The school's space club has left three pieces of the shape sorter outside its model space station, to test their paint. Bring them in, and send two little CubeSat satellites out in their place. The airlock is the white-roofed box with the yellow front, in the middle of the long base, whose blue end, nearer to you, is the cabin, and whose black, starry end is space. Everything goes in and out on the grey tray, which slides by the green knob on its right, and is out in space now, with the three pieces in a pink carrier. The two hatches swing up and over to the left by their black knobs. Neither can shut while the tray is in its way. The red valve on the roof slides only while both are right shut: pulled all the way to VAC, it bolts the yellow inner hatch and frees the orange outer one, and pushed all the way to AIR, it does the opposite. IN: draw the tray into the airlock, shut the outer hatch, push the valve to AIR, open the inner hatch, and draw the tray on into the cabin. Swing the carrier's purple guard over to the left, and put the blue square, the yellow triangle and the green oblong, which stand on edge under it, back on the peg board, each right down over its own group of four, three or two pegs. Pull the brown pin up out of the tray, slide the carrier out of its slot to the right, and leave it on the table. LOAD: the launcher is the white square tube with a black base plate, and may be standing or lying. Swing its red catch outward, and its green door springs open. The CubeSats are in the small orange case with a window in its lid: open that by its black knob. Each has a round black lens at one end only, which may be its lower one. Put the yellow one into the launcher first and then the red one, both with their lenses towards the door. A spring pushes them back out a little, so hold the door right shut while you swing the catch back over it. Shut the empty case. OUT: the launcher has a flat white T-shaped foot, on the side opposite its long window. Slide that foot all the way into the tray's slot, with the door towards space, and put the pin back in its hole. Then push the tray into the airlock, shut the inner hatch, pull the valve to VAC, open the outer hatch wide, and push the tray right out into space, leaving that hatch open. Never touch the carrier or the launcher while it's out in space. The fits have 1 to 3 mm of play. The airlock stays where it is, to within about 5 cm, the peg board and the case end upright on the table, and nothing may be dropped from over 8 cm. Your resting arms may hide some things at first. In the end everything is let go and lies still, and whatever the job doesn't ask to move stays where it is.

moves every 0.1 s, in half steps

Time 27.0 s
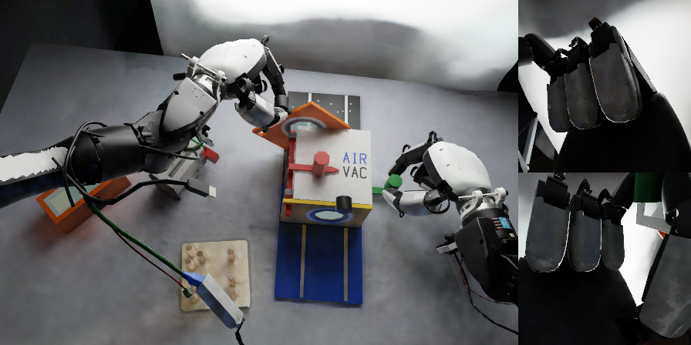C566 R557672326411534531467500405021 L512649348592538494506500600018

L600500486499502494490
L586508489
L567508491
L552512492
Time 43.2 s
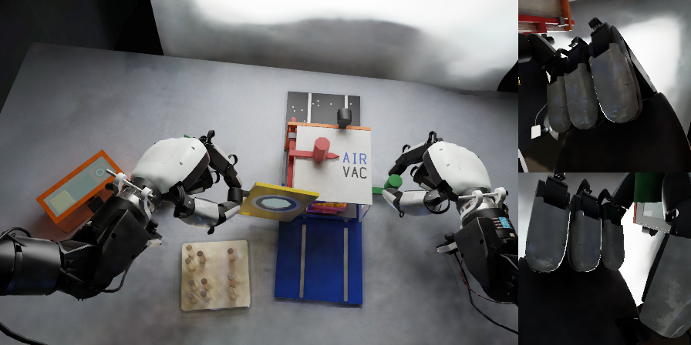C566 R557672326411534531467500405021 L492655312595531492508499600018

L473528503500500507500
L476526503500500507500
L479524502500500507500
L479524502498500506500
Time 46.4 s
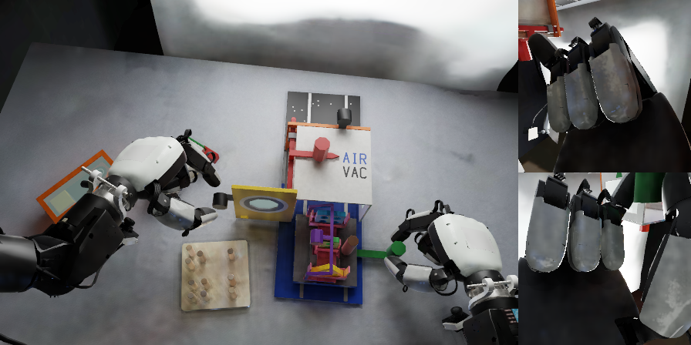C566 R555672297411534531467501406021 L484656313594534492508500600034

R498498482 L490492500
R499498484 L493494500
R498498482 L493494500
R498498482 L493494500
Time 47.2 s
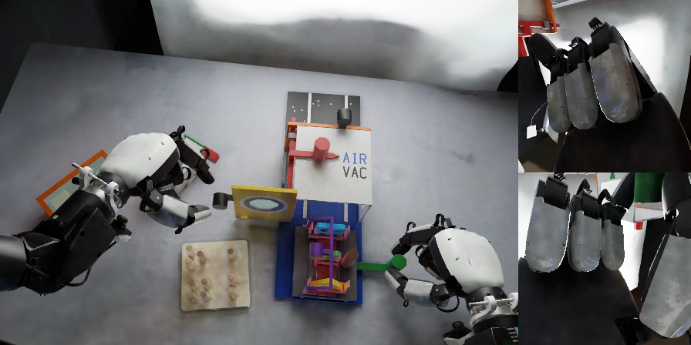C566 R555672293411534531467501406021 L482654313594534492508500600034

R499500494
R499498494
R499498494
R499498494
R499500494
hold
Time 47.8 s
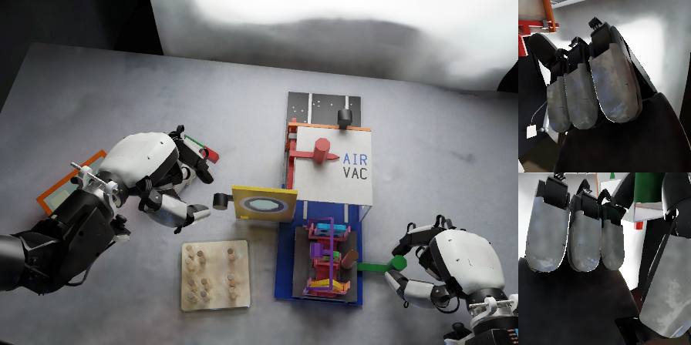C566 R555672292411534531467501406021 L482654313594534492508500600034

hold
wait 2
R498500499500498500528
R498500499500498500528
R500500500500500500521
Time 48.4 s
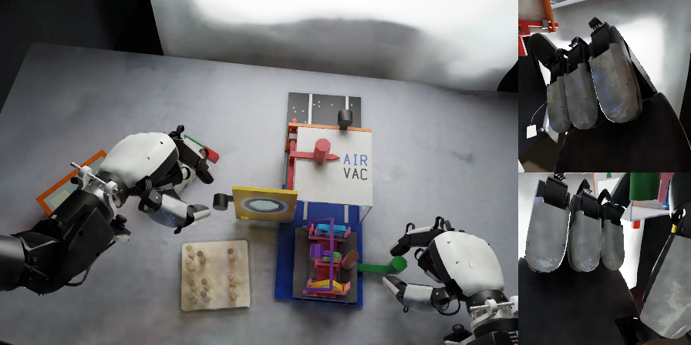C566 R554672291411534530468500405032 L482654313594534492508500600034

R504502505501502498513
R514486500500502500509
R523472494500500500507
R527454492505492493500
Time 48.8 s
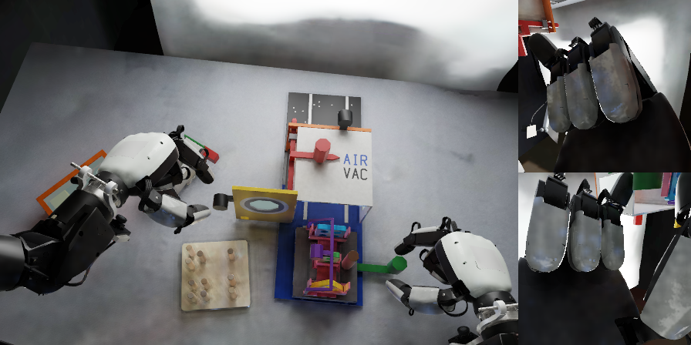C566 R556669290410533529469500405038 L482654313594534492508500600034

R526444494507486486496
R507442497513470477495
R489442502521458470500
R475448505524450465494
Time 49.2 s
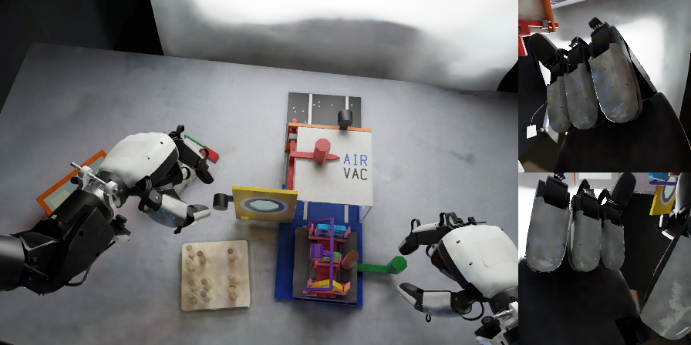C566 R554660288412546511494512401038 L482654313594534492508500600034

R468454507526448467494
R470462508527446465492
R470468511527446465494
R470474511525446464492
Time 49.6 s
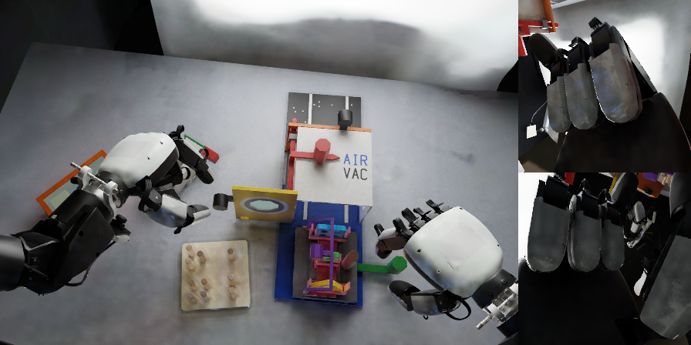C566 R547655287423563489532523408031 L482654313594534492508500600034

R468476512527446465494
R466482513526448467492
R463486515526448467494
R461492517527446468494
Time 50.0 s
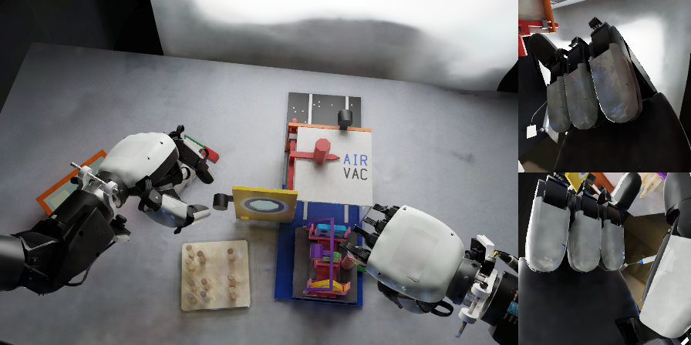C566 R540653285453584473574521437022 L482654313594534492508500600034

R456494518528446471500
R455500515527448472500
R453504516527450472500
R453512511523452474500
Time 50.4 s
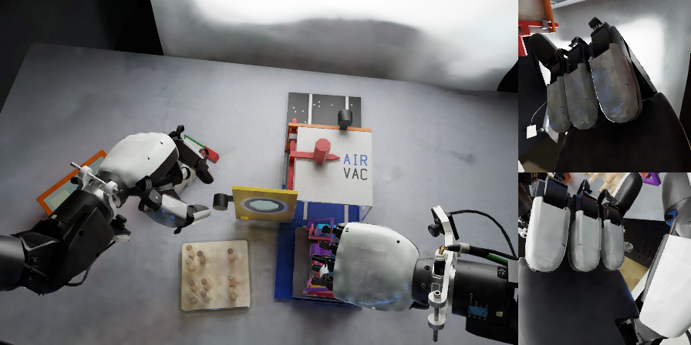C566 R535655285480595475594511467020 L482654313594534492508500600034

R452518510520454478500
R460516509515466486500
R467514506510478492500
R481506504504490498500
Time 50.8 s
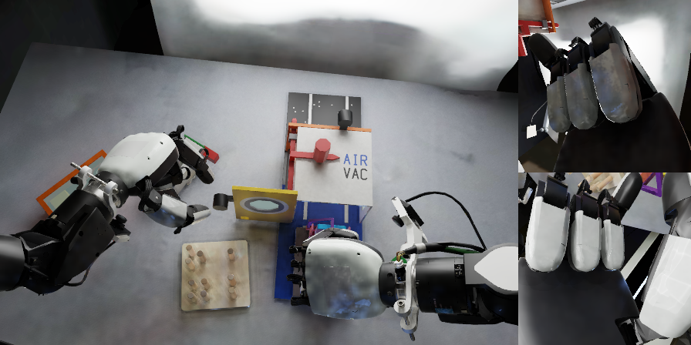C566 R529659286498598482600500490020 L482654313594534492508500600034

R491502503
R497500505
R498498506
R497498505
R497498505
hold
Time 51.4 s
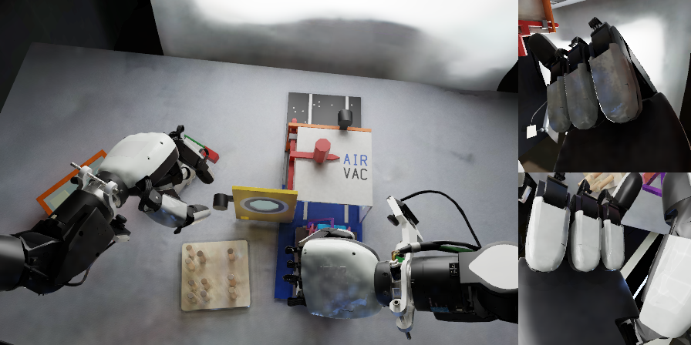C566 R528659286498598482600500491020 L482654313594534492508500600035

hold
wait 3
R501516506
R503530509
R504536508
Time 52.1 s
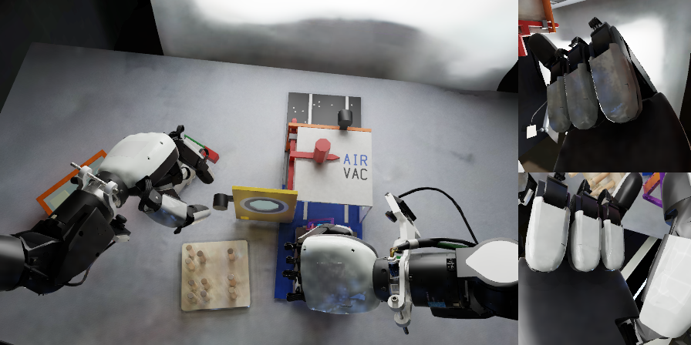C566 R528661289497599484600501492020 L482654313594534492508500600035

R502532504
R482510502498498499493
R464492499498498499493
R448486501502498501494
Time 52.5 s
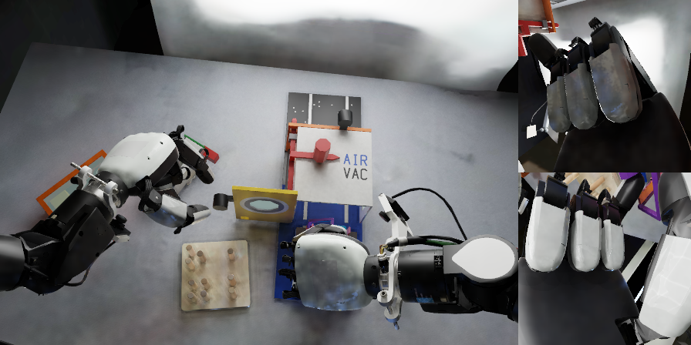C566 R526663289499598482600499491014 L482654313594534492508500600035

R440486502
R455494498
R460500499
R464504499
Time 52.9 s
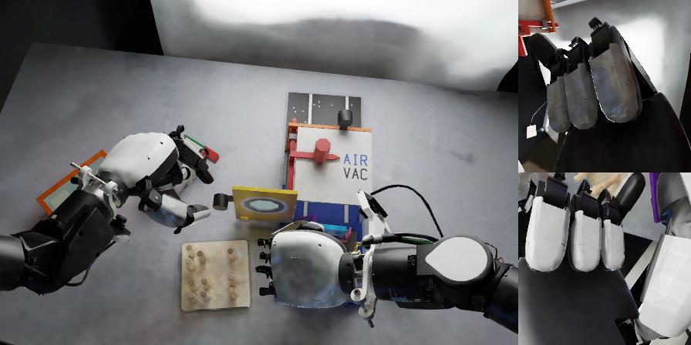C566 R519662290499599483600500491013 L482654313594534492508500600035

R464506502
R473504501
R480506498
R484508499
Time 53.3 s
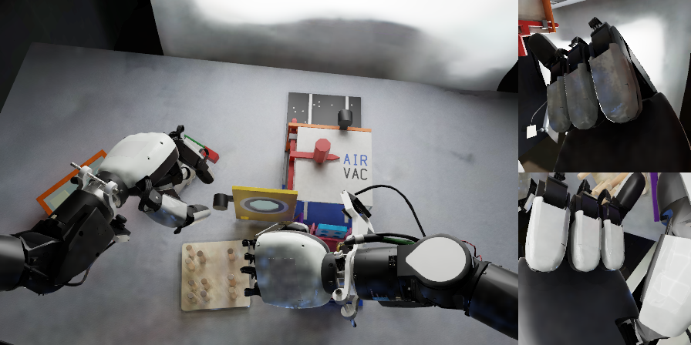C566 R514663290498599483600500492013 L482654313594534492508500600035

R484510499
R484512499
R484512499
R488510496
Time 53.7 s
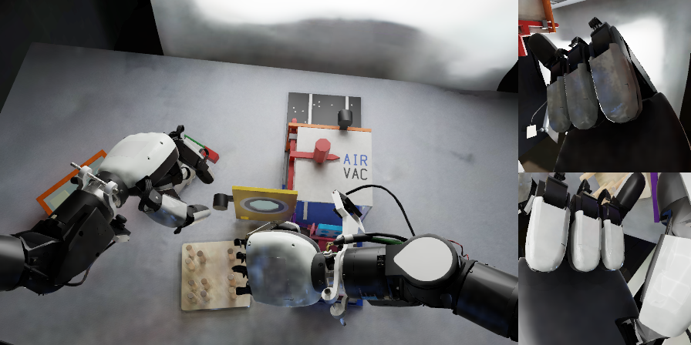C566 R512664291498599484600501492013 L482654313594534492508500600035

R493506495
R498504496
R498502496
R499502497
R499502497
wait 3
R500500500498502499510 L488504499505506513500
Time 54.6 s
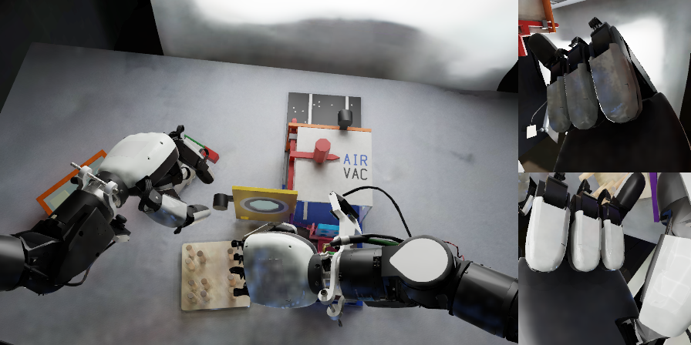C566 R511665290498599483600501492013 L481654313593536492509500600035

R500500500498502499510 L477508498513510526500
R498480496502500501506 L464510499520512541505
R498462489502500501505 L455510498525514549505
R501436488500500500505 L451510497525516551506
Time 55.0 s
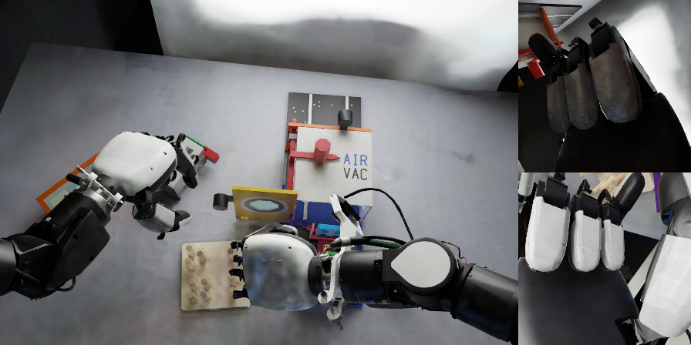C566 R511662289499598481600500491015 L473657313576564490521489597035

R500418493502500501505 L446512497527518555505
R501422503 L449514494527518555506
R503438507 L451518490527518555505
R504466505 L452520489526518557506
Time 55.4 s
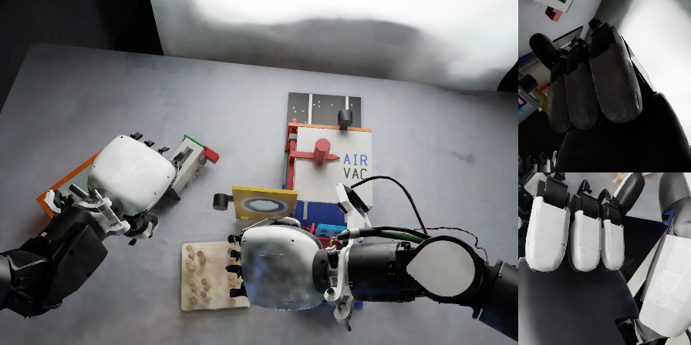C566 R511651288498598482600500491015 L462660313542591499541482590037

R502484504 L452520489525518556506
R502496501 L456522486524518553506
L456524486526520554506
L455526488525520556505
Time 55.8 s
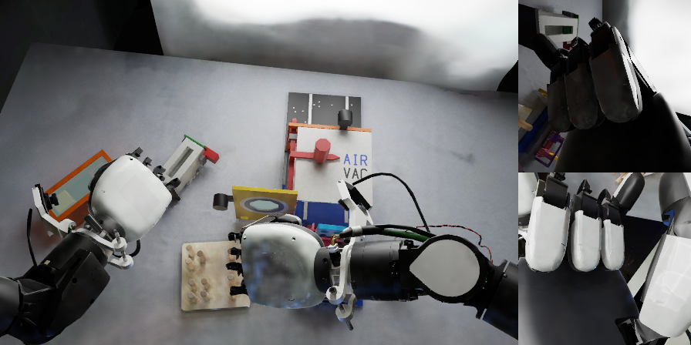C566 R511650288498598483600500491015 L451662312502599516559486579039

L456530486525518556500
L459530486524516550500
L461532485521516546500
L472528488513512534500
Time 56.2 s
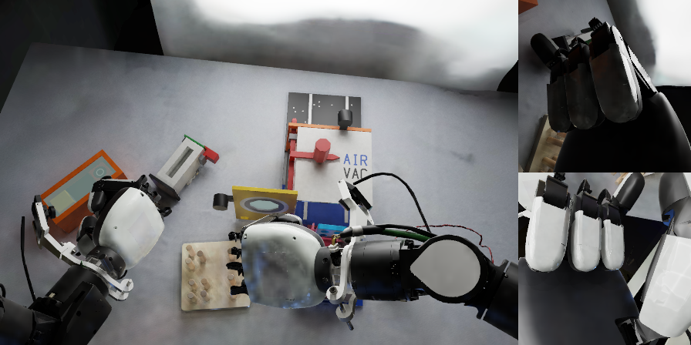C566 R511649288498598483600500491015 L442666311471590534571497570040

L481524489508506520500
L492512494503502509500
L498506496
L500502500
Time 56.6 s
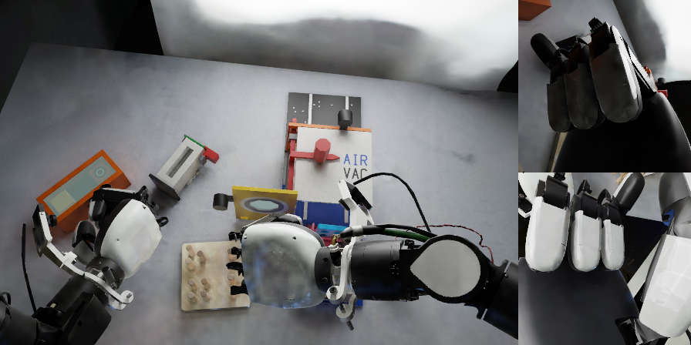C566 R511649288498598483600500491016 L440668310466587536573500569040

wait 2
L487514515
L475530529
L470530533
L473524528
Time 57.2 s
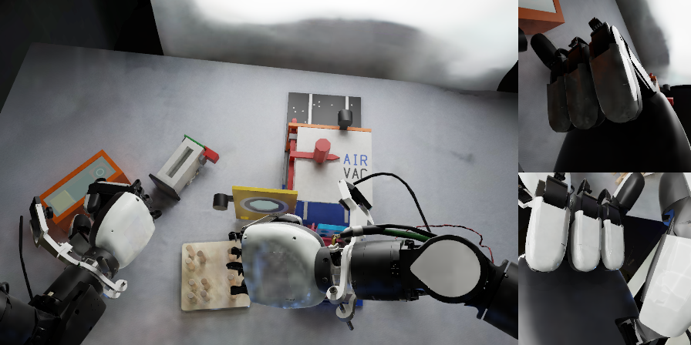C566 R511649288498598483600500491016 L436672315466587536572500569040

L487514515
L494506505
L500502500500500500495
L500502500500500500495
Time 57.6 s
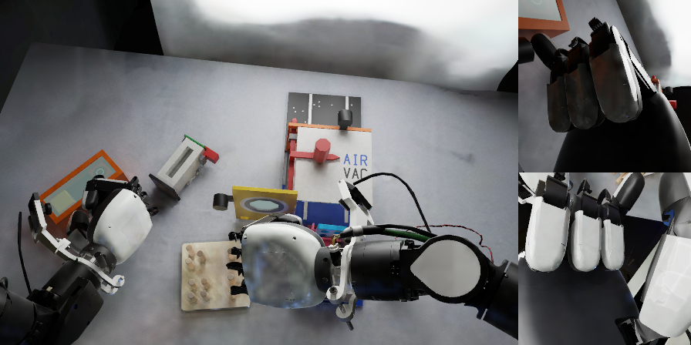C566 R511649288498598483600500491016 L435673316465586537573500569040

L500502500500500500495
L500502500500500500495
L500500500500500500495
L500500500500500500495
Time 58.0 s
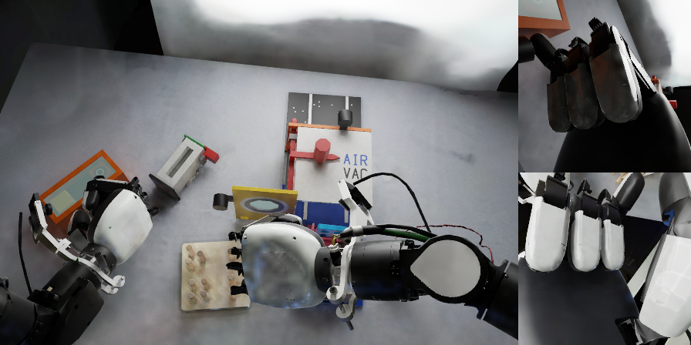C566 R511649288498598483600500491016 L435673316465586536573500569036

L500500500500500500495
L500500500500500500495
L500500500500500500495
L498500499500500500495
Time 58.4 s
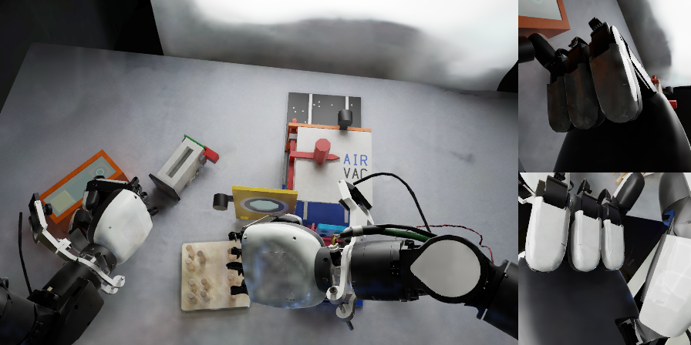C566 R511649288498598483600500491016 L435673316465586536573500569030

L498500499500500500495
L500500500500500500495
L502500501500500500495
L500500500500500500495
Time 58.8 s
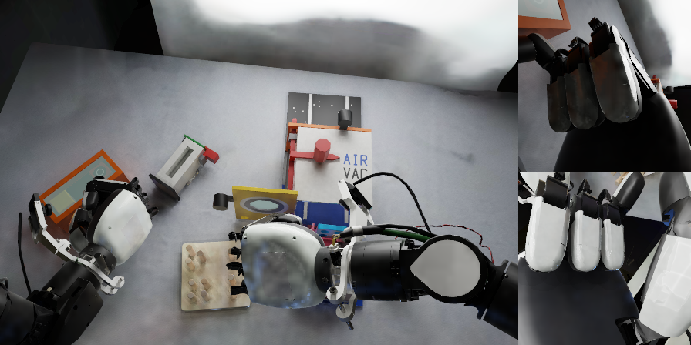C566 R511649288498598483600500491016 L435673316465586536573500569026

L500500500500500500495
L500500500500500500495
L500500500500500500495
L500500500500500500495
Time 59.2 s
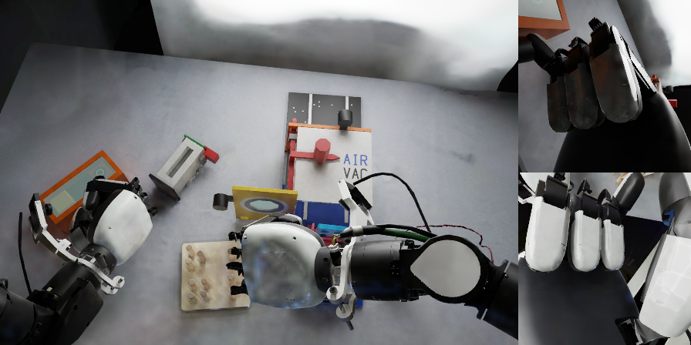C566 R511649288498598483600500491016 L435673316465586537573500568023

L500500500500500500495
L500500500500500500495
L498486503488500489509
L493472507476500478500
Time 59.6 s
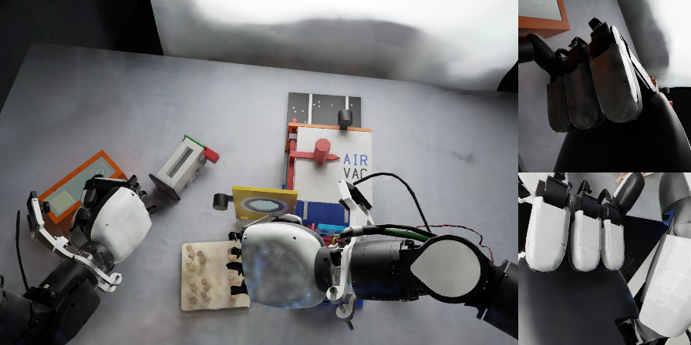C566 R511649288498598483600500491016 L435673316468588535573499569022

L484462513471500475500
L477458518473502479500
L475458522474502482500
L473458525475504483500
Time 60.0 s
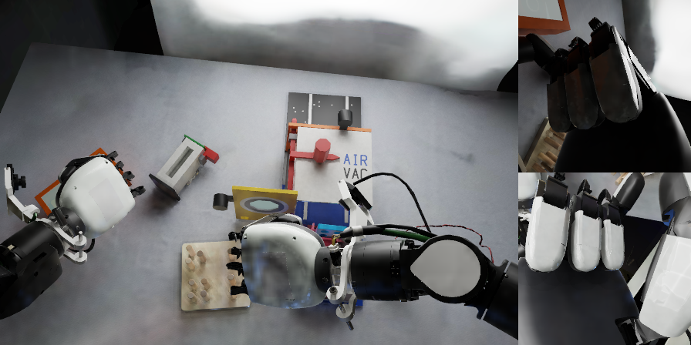C566 R511649288498598483600500491016 L434667318491599511571499570022

L468460529478504482500
L466460532480504484500
L464464534480504484500
L462466537480504484500
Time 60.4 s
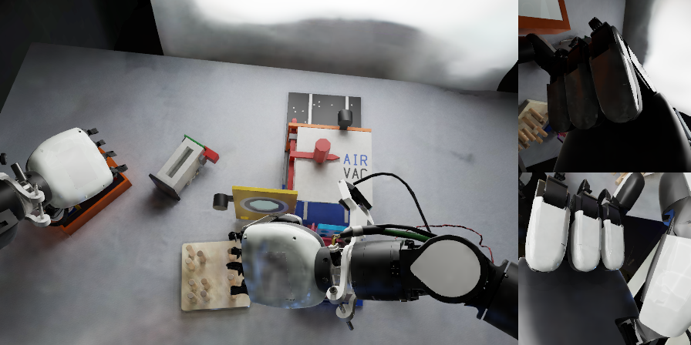C566 R511649288498598483600500491016 L432663320511599490571499570022

L461472539480504484500
L460478540478504482500
L459482542479504481500
L458486544481504482500
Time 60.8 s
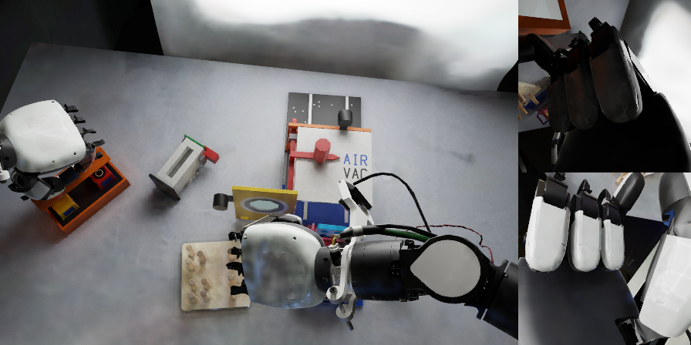C566 R511649288498598483600500491016 L428660323526592472572500570022

L458492544481504482500
L460496543479504481500
L465502539482504480500
L469506534485502483500
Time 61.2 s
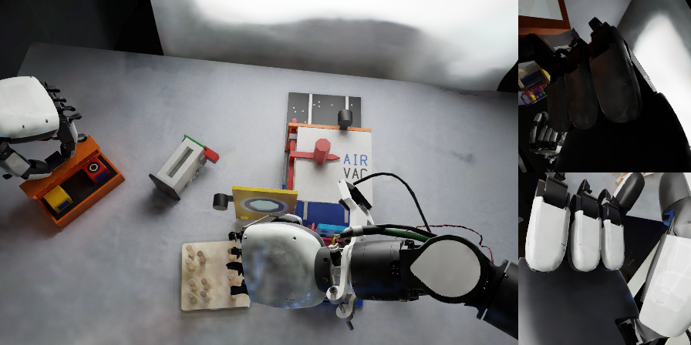C566 R511649288498598483600500491016 L422659330541580456572501569022

L475508526487502486500
L483508517495502494500
L485510514495502497500
L484510516492500494500
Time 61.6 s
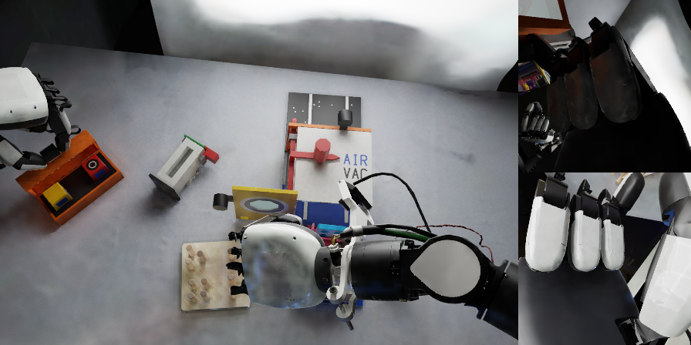C566 R511649288498598483600500491016 L420659332547572449573500568022

L483510517491498492500
L480514518491500492500
L483514515493500495500
L488514511
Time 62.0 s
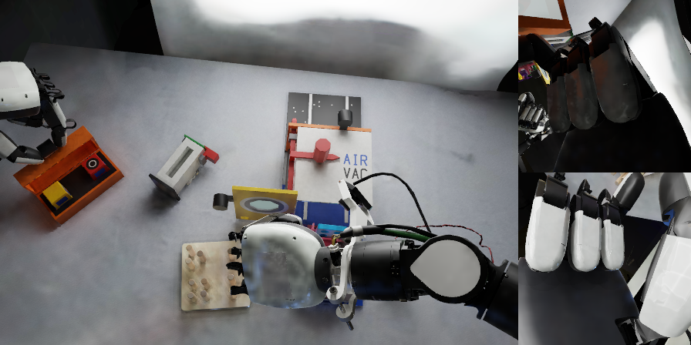C566 R511649288498598483600500491016 L418659334552565444573500568022

L491514506
L491512506
L491510506
L492512504
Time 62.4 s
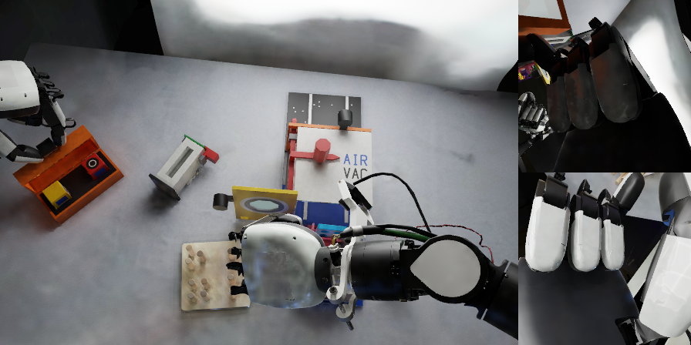C566 R511649288498598483600500491016 L418659335551565444574499568022

L492510504
L495510504
L494508501
L494508501
L494508501
L494508501
L494508501
L497508501
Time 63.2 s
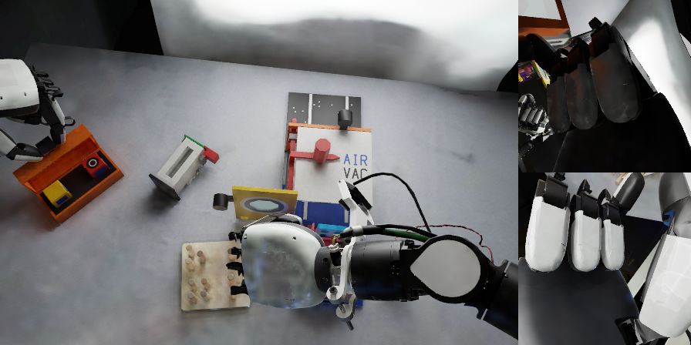C566 R511649288498598483600500491016 L418659335551566445573499568022

L497508501
L498506499
L497508498
L497508498
L499506497
L499506497
L499506497
L499506497
R493486527496504499509 L499506497498498499522
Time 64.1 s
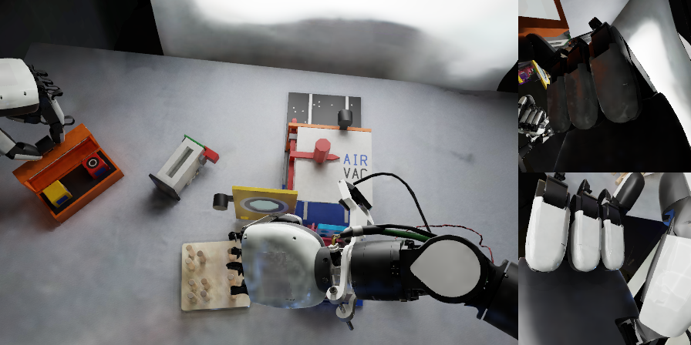C566 R511649288498598481600500491016 L417659336551567446573500569023

R485470553492510502509 L499506497498498499522
R468454592493514503515 L503504492497500498516
R456448609492518504513 L505502482495506497510
R440454614491518506520 L502490487495506497508
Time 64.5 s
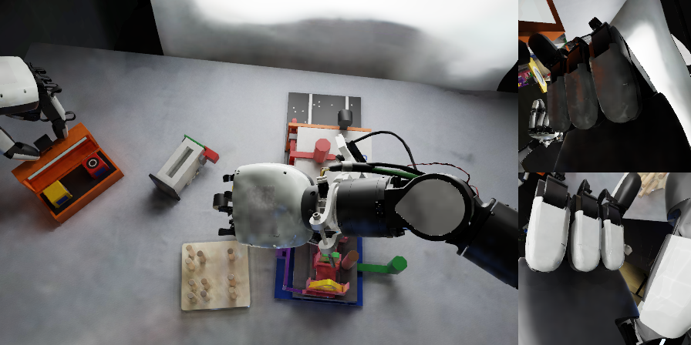C566 R508642303494596473598500478026 L417660337551568447572499569035

R428464611488518506517 L498478496497504498506
R417492603485520507522 L493462507500502500505
R407514596485520507517 L493448517504500501505
R403542581485518507521 L495448521506500499500
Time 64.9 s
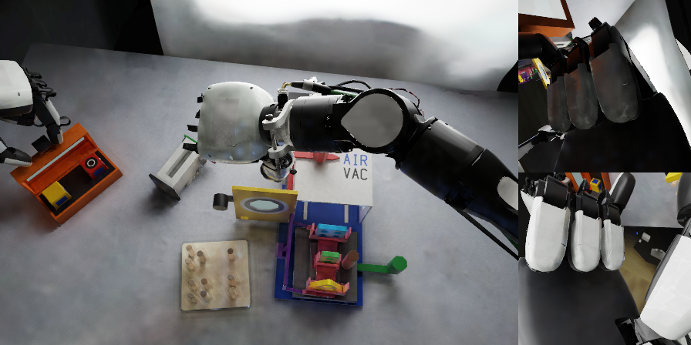C566 R496641323485593466593502462042 L415658335551566444572503569037

R400562567485518507517 L498448523506502499500
R401582551484516506514 L502462521507502500500
R403592542485516504510 L505472518508502498500
R405600529485516504507 L506474516507500497500
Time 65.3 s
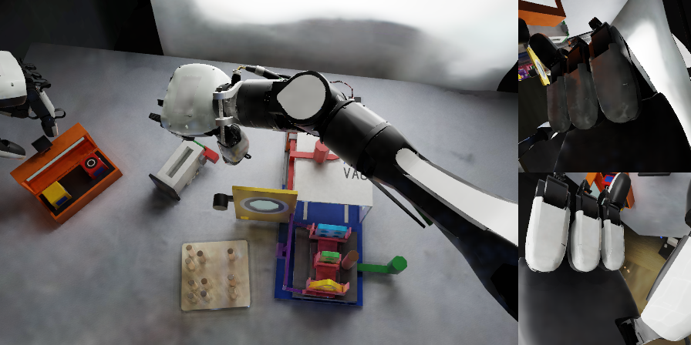C566 R482654334475589460587502450052 L414655336551566445572503569037

R405604522487516505506 L505478513
R421586509488510504505 L505478513
R440566499491506503505 L507478515507502497500
R461536493493502503505 L505480513
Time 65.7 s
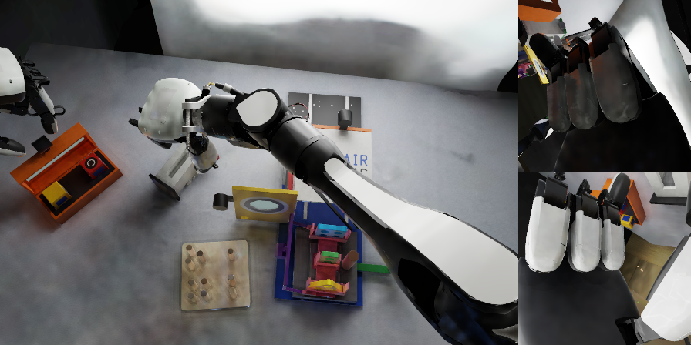C566 R471667337470585457583501444053 L415654336551566445572501569037

R480516494497500501505 L503488507
R492504497 L502494504
hold
hold
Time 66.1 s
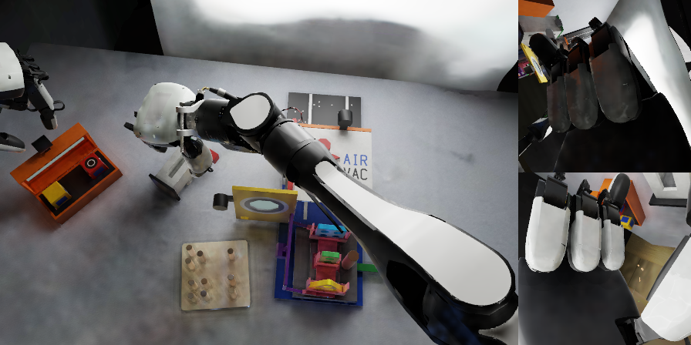C566 R469669337470585456583501444054 L415652337551567446573500569037

hold
hold
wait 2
R497526498
R497548498
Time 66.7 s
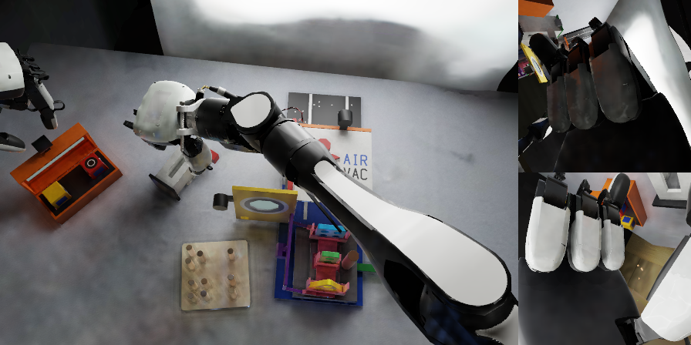C566 R469670338469585458583502444054 L415652337551567446573500569037

R499544494
R500540490
R495530494
R495518497
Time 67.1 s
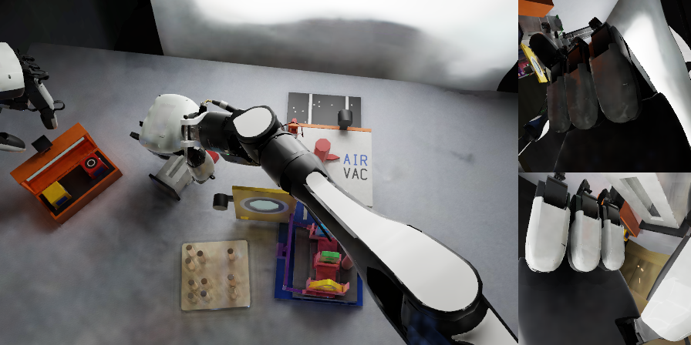C566 R469677337470585457583501444054 L415652337551567446573500569037

R497508498
R497502498498500499460
R498500499498502499460
R500500500500500500460
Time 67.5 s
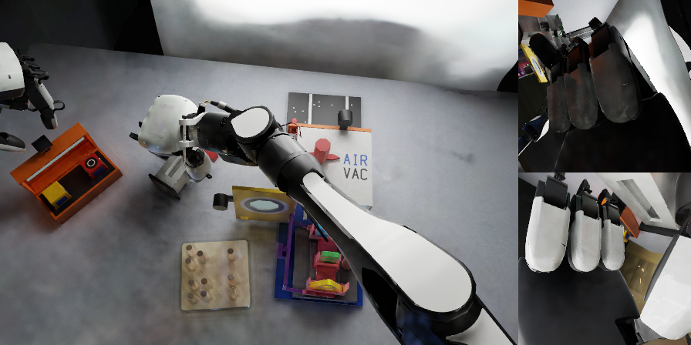C566 R469677337470585456583500444037 L415652337551567446573500569037

R498500499500500500466
R501500498500500500466
R500500500500500500466
R502488501
